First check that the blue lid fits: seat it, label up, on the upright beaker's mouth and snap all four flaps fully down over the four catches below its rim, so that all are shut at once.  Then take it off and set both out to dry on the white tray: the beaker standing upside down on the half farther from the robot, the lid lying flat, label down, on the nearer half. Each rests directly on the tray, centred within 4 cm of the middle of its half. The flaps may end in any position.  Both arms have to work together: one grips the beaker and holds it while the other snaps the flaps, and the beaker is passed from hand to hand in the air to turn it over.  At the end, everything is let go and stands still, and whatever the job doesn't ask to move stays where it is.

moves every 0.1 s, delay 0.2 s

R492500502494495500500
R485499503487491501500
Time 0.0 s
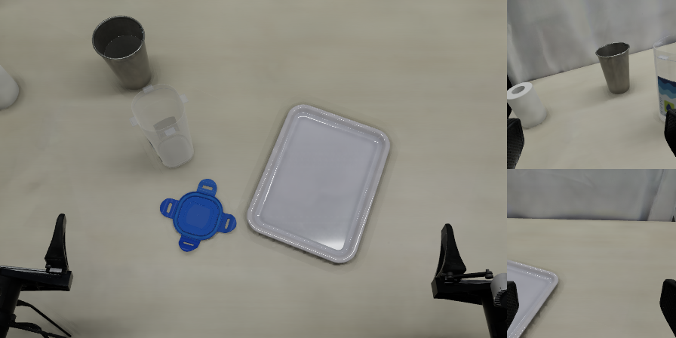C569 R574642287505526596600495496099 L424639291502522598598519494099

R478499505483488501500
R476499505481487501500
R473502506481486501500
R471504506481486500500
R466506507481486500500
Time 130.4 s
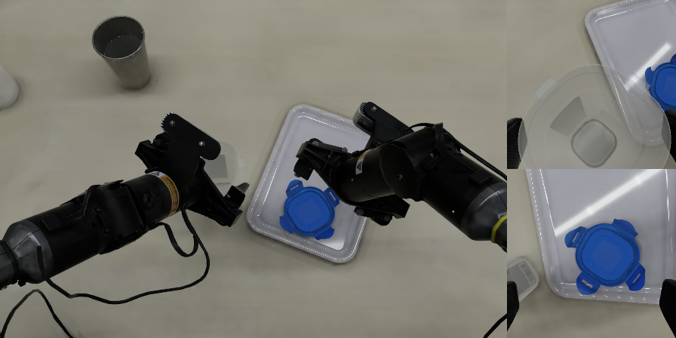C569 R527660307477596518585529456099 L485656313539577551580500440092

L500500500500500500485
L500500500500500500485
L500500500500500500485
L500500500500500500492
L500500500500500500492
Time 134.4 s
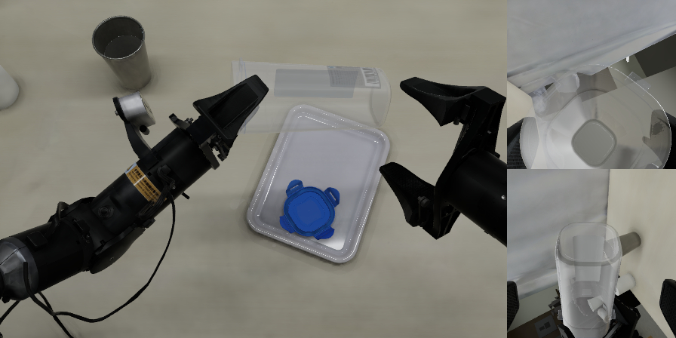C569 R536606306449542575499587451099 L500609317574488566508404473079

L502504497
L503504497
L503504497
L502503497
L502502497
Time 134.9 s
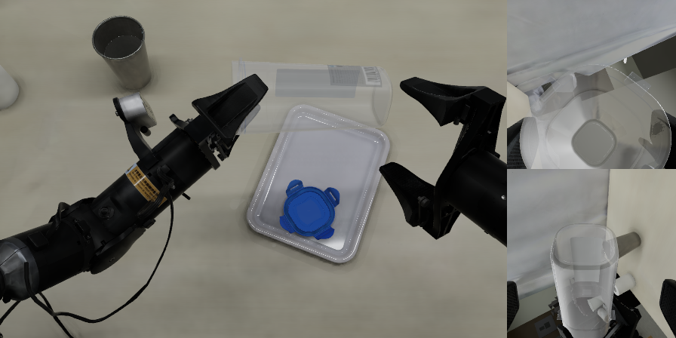C569 R536606306449542575499587451099 L500609317575488565507404474079

L501501498
hold
hold
hold
R494505509
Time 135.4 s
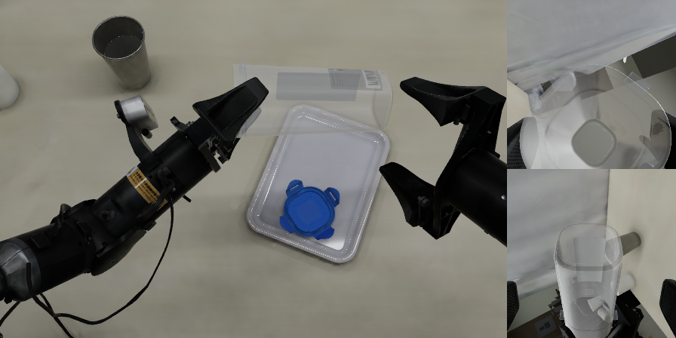C569 R536606306449542575499587451099 L500610317575488565506404474079

R489510517500500501500
R487511520
R487513519499500501500
R490510514
R491508511
R492507509
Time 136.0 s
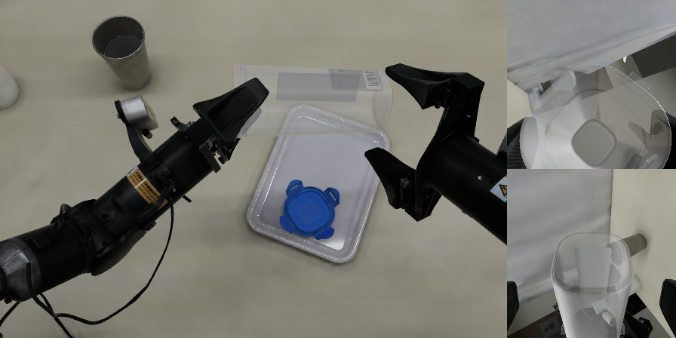C569 R533609313449541576496587451099 L500610317575488565507404474079

R493506508
R493506508
R493505507
R493504507
R494503506
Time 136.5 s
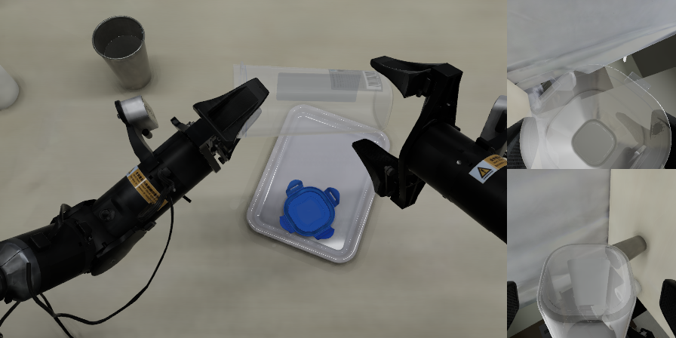C569 R530612316449541575496586450099 L500610317575488565507404474079

R495502504
R496500503
R497499502
R498499501
R498498501
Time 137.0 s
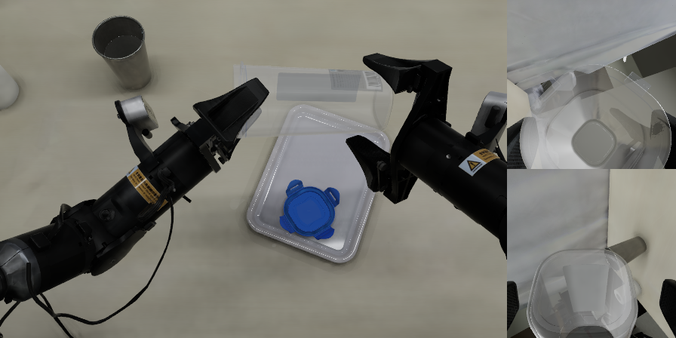C569 R529613318449542575496586449099 L500610317575488565507404474079

R498498501
R498498501
R498498500
hold
hold
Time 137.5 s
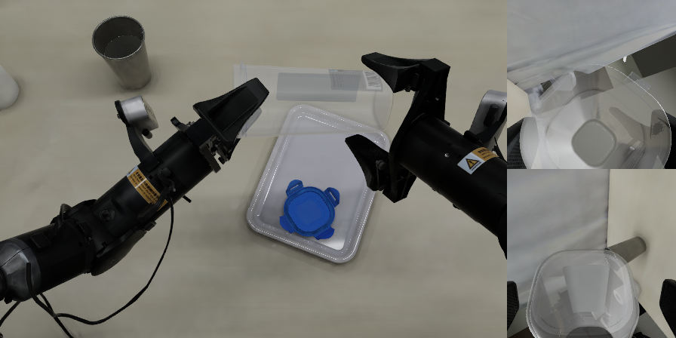C569 R529613318449542575497586450099 L500610317575488565507404474079

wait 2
R500501500500500500492
R500501500500500500492
R500501500500500500485
R500501500500500500485
R501501500500500500485
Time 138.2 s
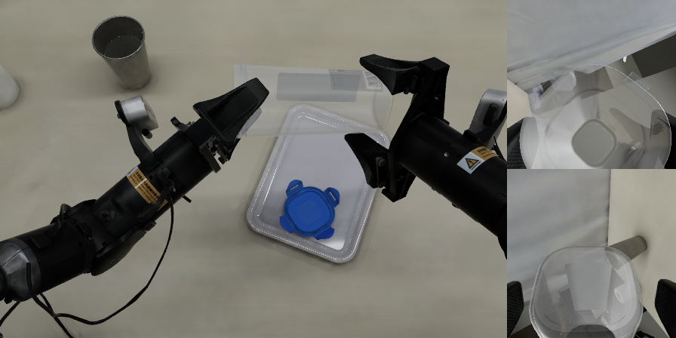C569 R529612318449541575496586450087 L500610317575488565507404474079

R501501500500500500485
R500501500500500500485
R500501500500501500485
R501501500500501500485
R501501500499501501485
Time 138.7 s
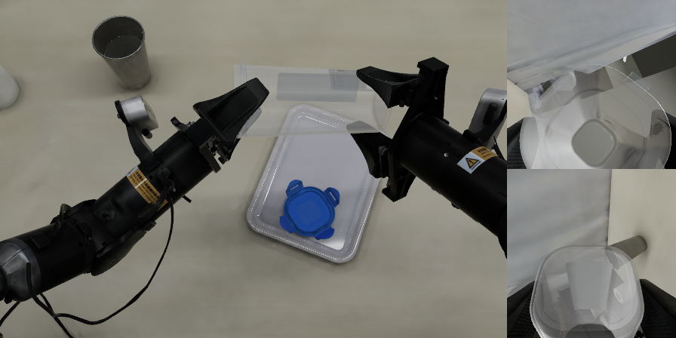C569 R529612318448541575497587450063 L500610317575488565507404474079

R501501500500501501492
R501501500500501500492
R501500500500500500492
hold
hold
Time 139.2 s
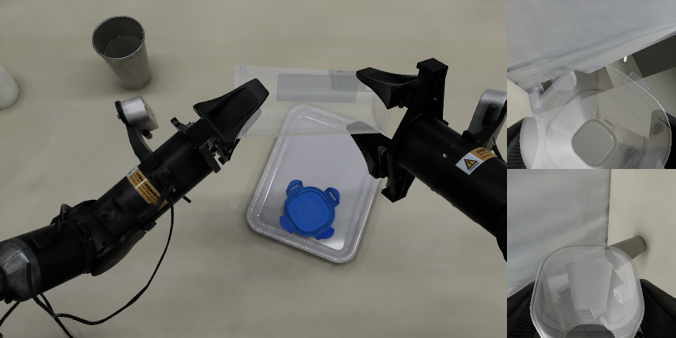C569 R529613318449541575497587450062 L500610317575488565507404474079

hold
L501499500501500500522
L501499500501500500521
L500500500500500500514
hold
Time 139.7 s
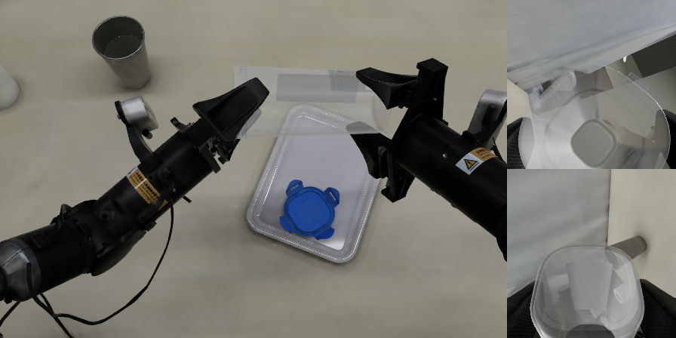C569 R529613318449541575497587450062 L500610317575487565506404474097

hold
hold
hold
L490504490
L479506480
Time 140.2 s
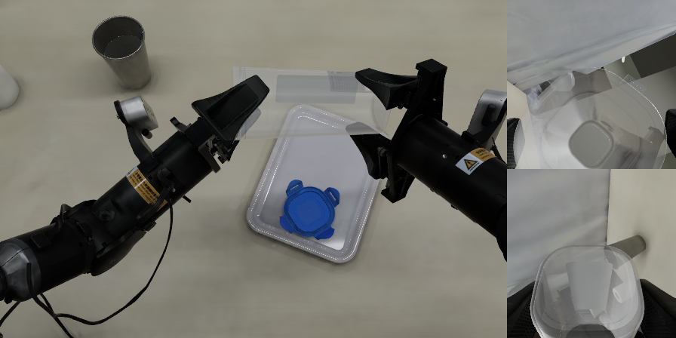C569 R529613318448542575498587450062 L500610317575487565506404474099

L474506477
L469504477
L464502478
L467501481
R502500502501498495490 L466501485
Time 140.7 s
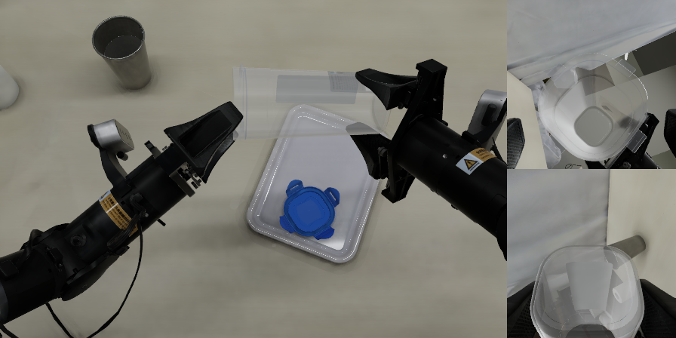C569 R529613318448542575498587450062 L490612309575488565507404474099

R504502504503495490490 L462500487
R504502505504494488490 L464500489
R504503507505492485490 L479500491
R504504508505491483490 L492500493
R505506509506490481490 L497500496
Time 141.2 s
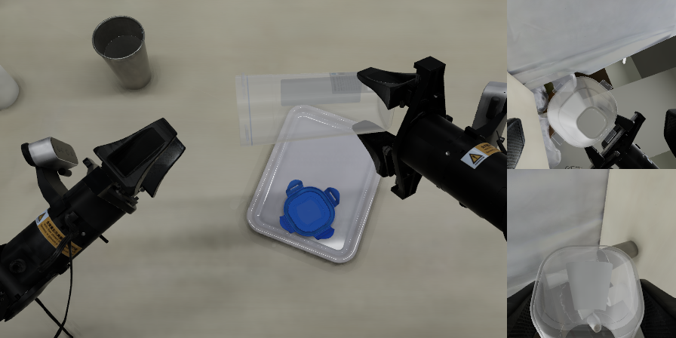C569 R530614319449545573510588453062 L476612305575488565507404474099

R506507509507490479490 L498500497
R506509510508490478490 L498500498
R505510510509491478490 L498500498
R505512511510491479490 L498500498
R504512512510491479490
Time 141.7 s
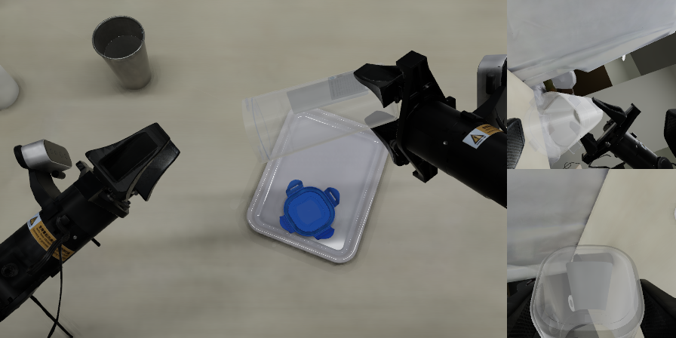C569 R533617322453553570542584465062 L476612304575487564506404474099

R503512514512491480490
R503512515512492480490
R503513515513492480490
R502516514513492480490
R501518513513491479490
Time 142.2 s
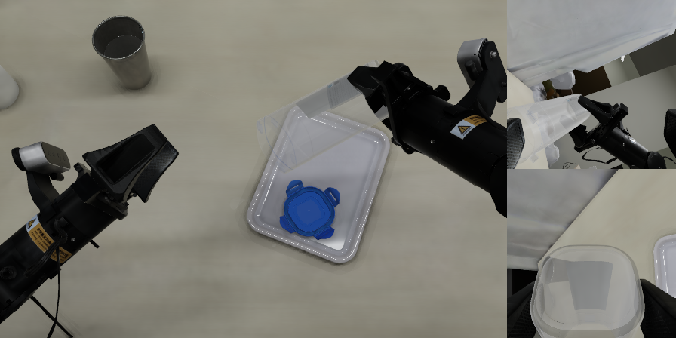C569 R534621326458555572564575480062 L475611304575487564506404474099

R500519513513491479490
R500518513513492479490
R500517513513492479490
R499516512513492480490
R498516512513491479490
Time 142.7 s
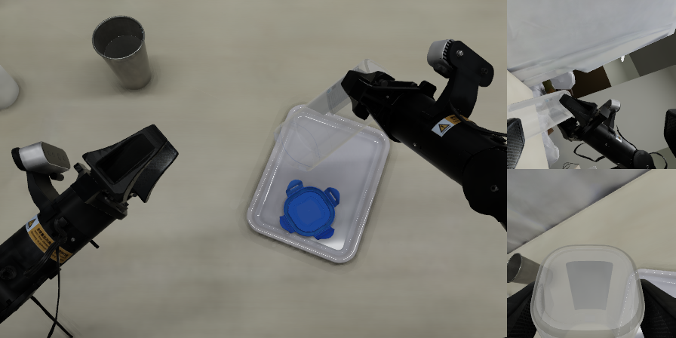C569 R535629331464555576583556499062 L475611304575487564506404474099

R498516512513491479490
R498516512514491478490
R498516510514492479490
R497514508513492479490
R497513506512493479490
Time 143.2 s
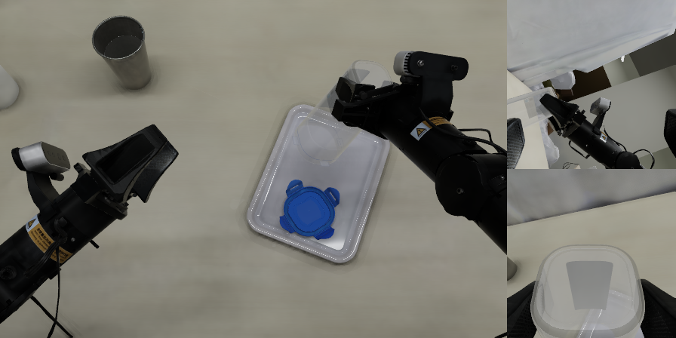C569 R535635336470552580594529516062 L475611304575487564506404474099

R497513505512494480490
R498518503510495484490
R499521501507496488490
R498517500505497493490
R497514499504498496490
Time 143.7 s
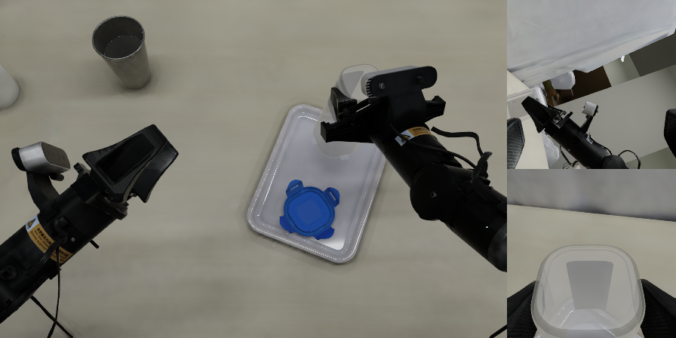C569 R535643338476549584596502527062 L475612304575487564506404474099

R496511499503499499490
R496510499
R496510499
R496509499
R496509498
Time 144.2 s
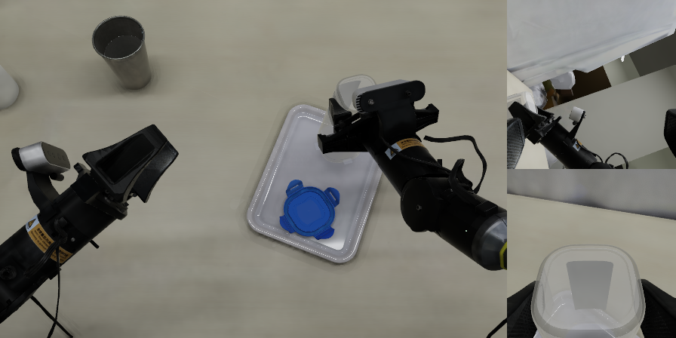C569 R535648338477548585596500527062 L475612304575487564506404474099

R496508498
R496507498
R496504499
R496501499
R496500499
